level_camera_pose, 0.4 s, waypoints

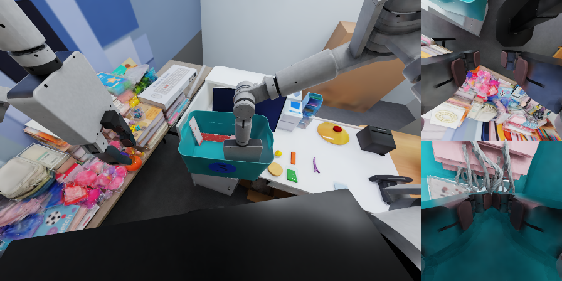R 166 729 295, 15 99 -6, 98 -15 -12, 17. L -279 399 232, -1 100 0, 9 0 -100, 60. Base. Head -9 54. Camera 745, 0 81 58, 100 0 0
R542682324515599494598485488017 L430600308499600500509500400060 B500500500 E500500

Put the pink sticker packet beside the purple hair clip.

R541682324514599494598485488017 L430600308499600501509501400060
